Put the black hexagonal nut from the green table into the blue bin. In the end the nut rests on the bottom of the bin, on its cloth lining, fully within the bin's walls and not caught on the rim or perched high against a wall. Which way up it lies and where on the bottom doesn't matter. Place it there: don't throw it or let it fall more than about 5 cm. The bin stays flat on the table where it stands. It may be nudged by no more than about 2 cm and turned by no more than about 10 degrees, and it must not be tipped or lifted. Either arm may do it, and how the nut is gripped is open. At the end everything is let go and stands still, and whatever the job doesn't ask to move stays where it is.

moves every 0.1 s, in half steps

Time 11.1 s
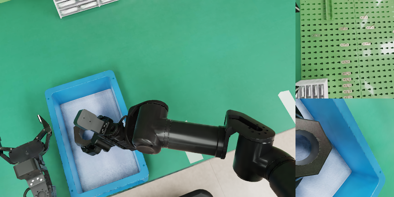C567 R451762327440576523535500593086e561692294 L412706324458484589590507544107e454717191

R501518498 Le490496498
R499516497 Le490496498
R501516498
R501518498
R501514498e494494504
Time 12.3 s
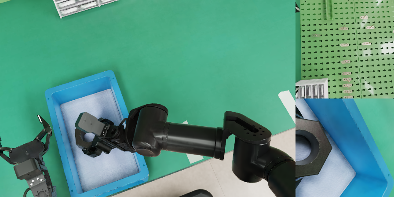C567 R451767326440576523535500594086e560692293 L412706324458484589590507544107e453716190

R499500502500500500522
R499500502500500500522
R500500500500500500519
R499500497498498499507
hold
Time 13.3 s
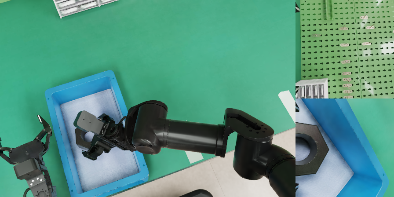C567 R451761325440577522535500594107e561690295 L412706324458484589590507544107e453716190

R501404503
R511396500
R521398495
R525418497
R521432495
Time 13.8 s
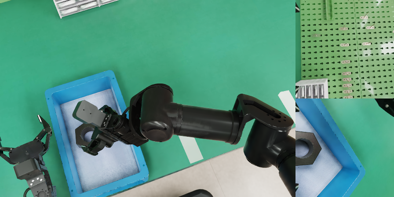C567 R455741324440577522535500594107e568685301 L412706324458484589590507544107e453716190

R514464497
R504484501
hold
hold
hold
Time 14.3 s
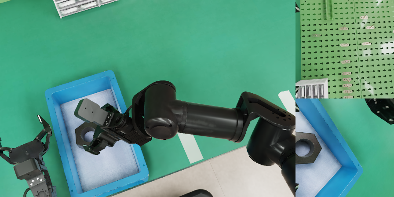C567 R457737324440577522535500594107e569685302 L412706324458484589590507544107e453716190

hold
hold
hold
hold
hold
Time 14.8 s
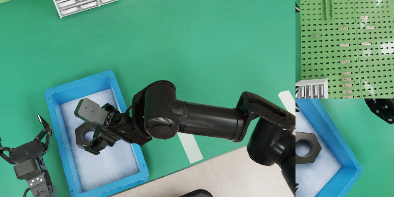C567 R457737324440577522535500594107e570685302 L412706324458484589590507544107e453716190

hold
hold
hold
hold
hold
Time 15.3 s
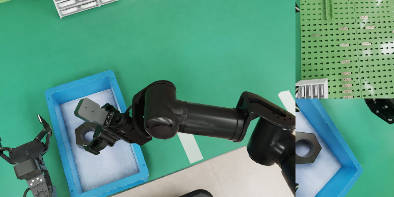C567 R457737324440577522535500594107e570685302 L412706324458484589590507544107e453716190

done
